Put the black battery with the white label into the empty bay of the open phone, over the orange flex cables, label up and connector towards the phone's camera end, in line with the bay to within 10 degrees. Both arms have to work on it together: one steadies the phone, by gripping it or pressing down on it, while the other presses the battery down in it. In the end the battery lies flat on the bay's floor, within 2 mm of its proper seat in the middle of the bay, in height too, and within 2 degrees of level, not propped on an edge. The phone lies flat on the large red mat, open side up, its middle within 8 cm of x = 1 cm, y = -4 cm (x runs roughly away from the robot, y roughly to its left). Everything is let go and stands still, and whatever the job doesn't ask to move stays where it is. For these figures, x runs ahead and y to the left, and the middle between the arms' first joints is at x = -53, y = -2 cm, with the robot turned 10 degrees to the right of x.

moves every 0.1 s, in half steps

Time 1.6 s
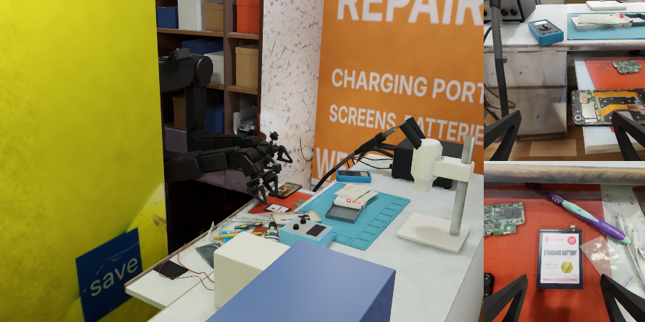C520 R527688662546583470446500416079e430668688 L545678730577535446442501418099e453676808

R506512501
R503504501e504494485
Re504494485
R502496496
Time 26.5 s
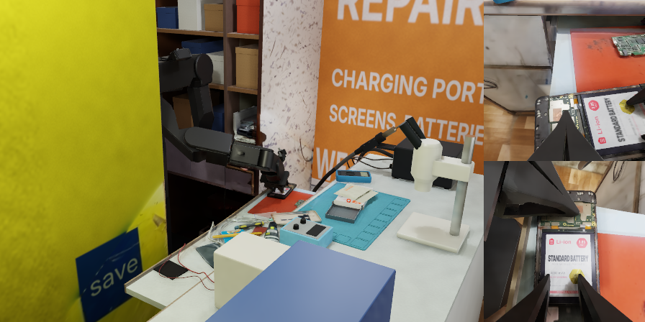C520 R536693697523583551592500460030e458627659 L546693713570557457447501415000e468676796

R496506498 L497512502
R494506499 L498512504
R493506500 L498508504
R493506504 L498508504
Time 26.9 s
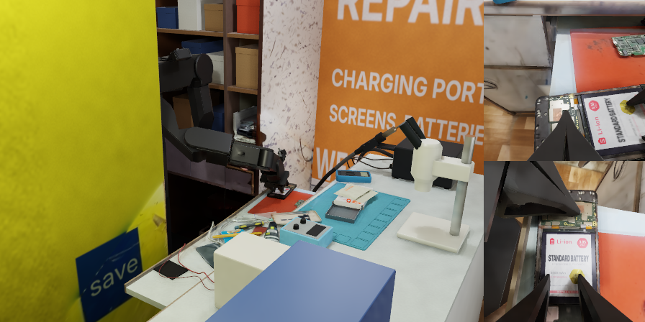C520 R536693697523583550592499460030e458627659 L546693713570557457447501415000e468676796

R492508503 L498510504
R491508501 L498510504
R493508500 L498510504
R492508498 L498510504
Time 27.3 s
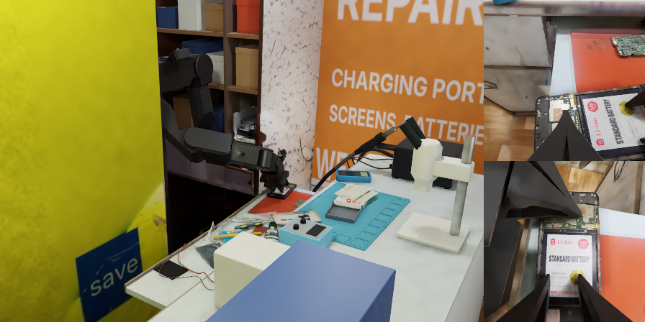C520 R536693698523583551592499460030e458628659 L546693713570557457447501415000e468676796

R493506497 L498510504
R495506496 L498508504
R498506497 L498508504
R498504497 L498510504
R498504497 L498508504
R498504497 L498510504
R498504497 L498510504
R498504497 L498510504
R498504497 L498510504
R498504497 L498510504
R498504497 L498510504
R498504497 L498510504
R499502498 L498510504
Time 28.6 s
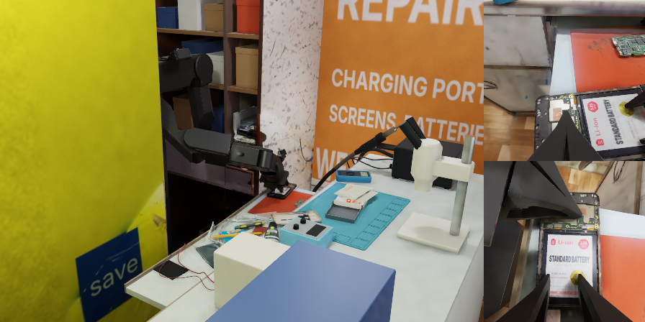C520 R536693698523583551591499460030e458628659 L546693713570557457447501415000e468676796

R500500500500500500500 L498510504
R502498503503500498500 L498510504
R503494505 L498510504
R503492505504500499500 L498510504
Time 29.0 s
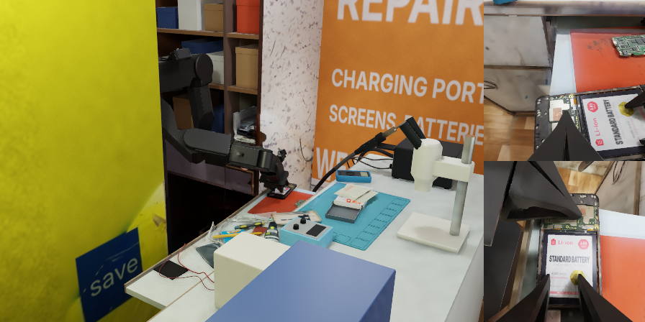C520 R536693698524582552591500459030e457628659 L546693713570557457447501415000e468676796

R505484511508500497500 L498510504
R506478508505500497500 L498510504
R506472505 L498510504
R508458502501498497526 L499506503
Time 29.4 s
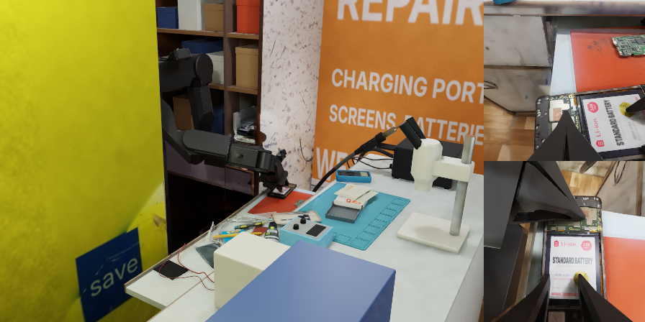C520 R534692699522582553591502459035e456629659 L546693713570557457447501415000e468676796

R514446495499498496526 L501504502500500500500
R520440494498498494540 L506494498497500495500
R520438491498500494526 L512486497494500492500
R520448494500500493514 L512478497494500492500
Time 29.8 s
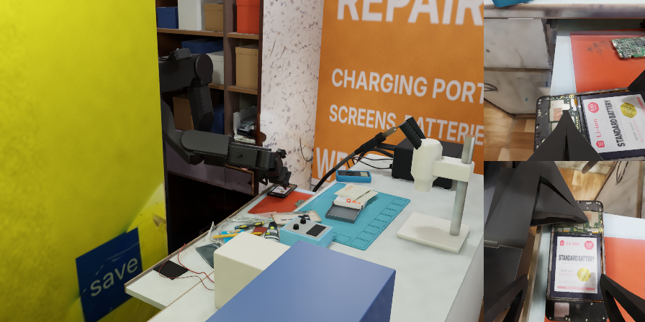C520 R534688699521582553591503459078e456629657 L547693712571555456447501415000e468676796

R521458495499498491500 L512468497494500492500
R520466494498498494500 L508458504497500495514
R519466496500498493500 L505450511496500498506
R521464495500500493500 L500442532499500498509
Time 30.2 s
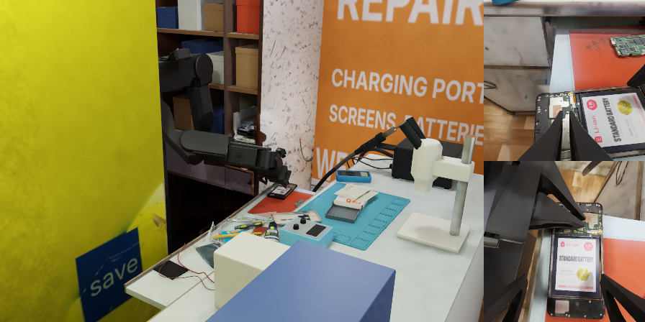C520 R534687699521582553591503460078e455629657 L546692713569557456446501416007e468676796

R520466494498500494500 L495434547499498498500
R518472498498500494500 L503430554498498497509
R512482499 L508430550497498495506
R503492505e505490497 L514438531494498492500
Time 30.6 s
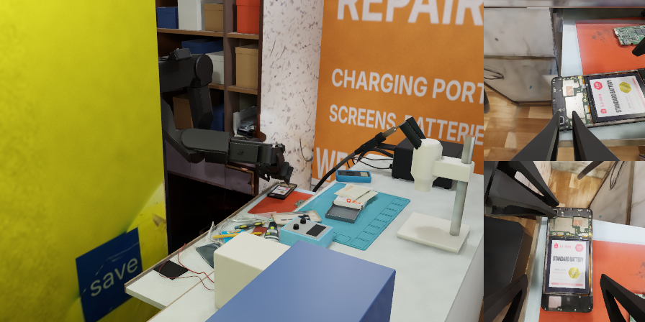C520 R536683698523582553591501460078e456627656 L542688720566563458446501416013e466676801

R502498503 L516448516493498490500
R499502496 L514460507493498490500
R498504494 L514460507493500490500
R498502497 L514462507494500492500
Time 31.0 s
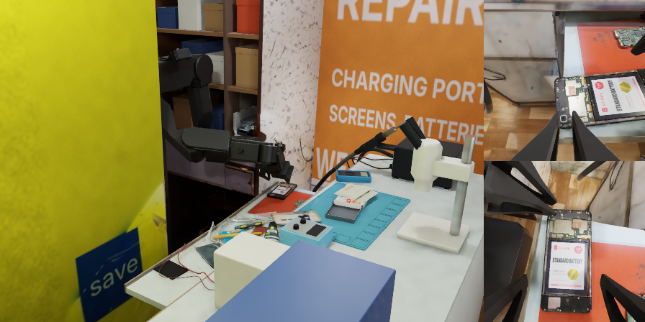C520 R536683699523582552592500460078e457626656 L542687721566562458446501416013e466675802

L516460506494498492500
L516468506496498493500
L511478502
L507488503
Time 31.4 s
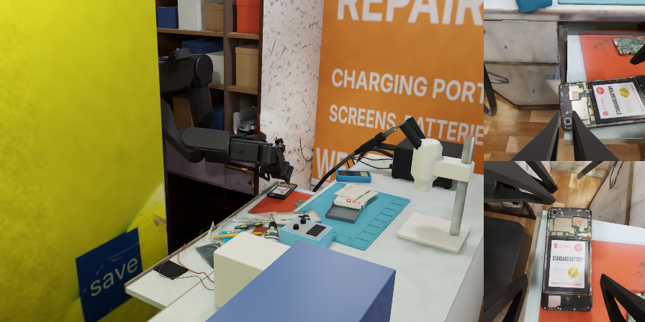C520 R536683698523582552592500460078e456626656 L543684722568560457446501416013e466675803

L506492501
L502496499
L503496498
L502496499
L502496499
L502496499
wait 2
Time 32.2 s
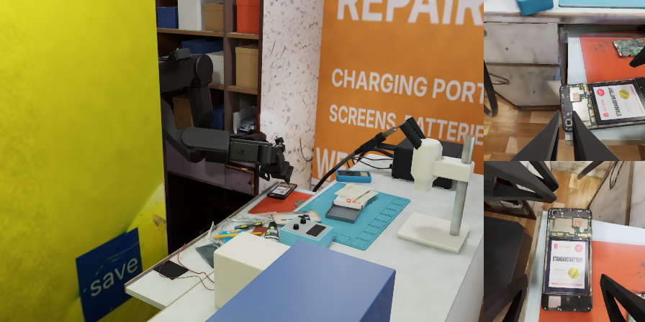C520 R536683698523582552592500460078e456626656 L543683722568560457446500416013e467675803

hold
hold
hold
hold
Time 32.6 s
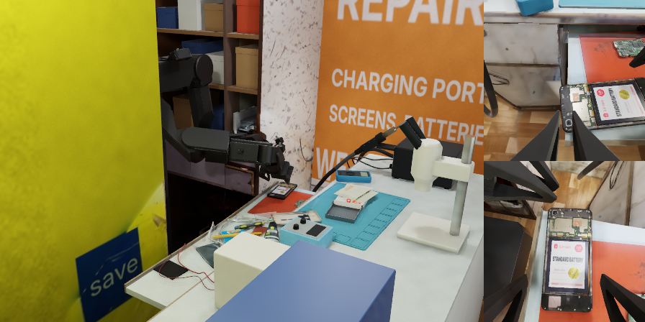C520 R536683698523582552592500460078e456626656 L543683722568559457446500416013e467675803

hold
hold
hold
hold
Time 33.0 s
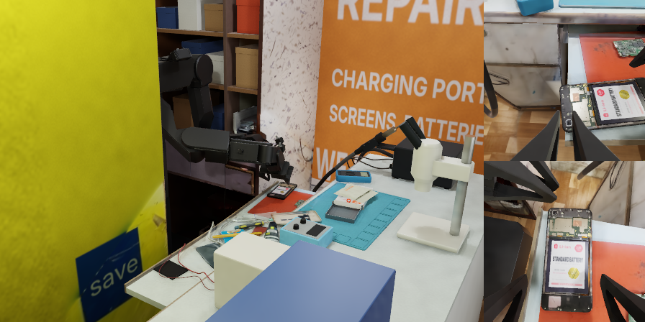C520 R536683698523582552592500460078e456626656 L543683722568560457446500416013e467675803

hold
hold
hold
hold
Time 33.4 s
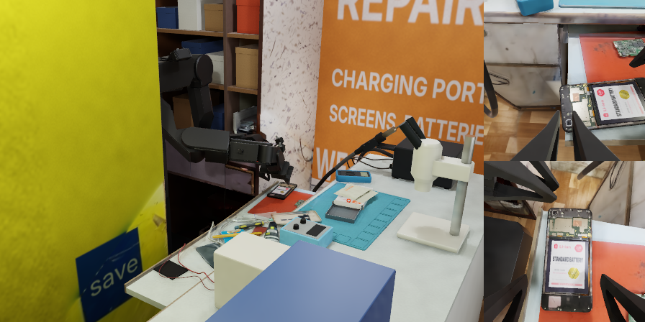C520 R536683698523582552592500460078e456626656 L543683722568560457446500416013e467675803

done
